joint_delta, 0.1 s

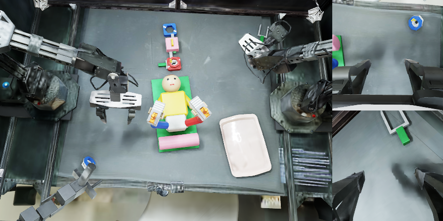R joints -26 -1 58 -69 50 162, 244 -308 49, 71 -20 -68, -53 -79 -32, 68. L joints -5 -5 30 -23 69 -89, -112 187 125, -37 9 -93, -2 99 11, 66. Camera -292 25 909, 28 0 -96, 5 -100 1

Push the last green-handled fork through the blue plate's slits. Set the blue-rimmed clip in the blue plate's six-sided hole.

R491525541405525503501 L463494524471506582500
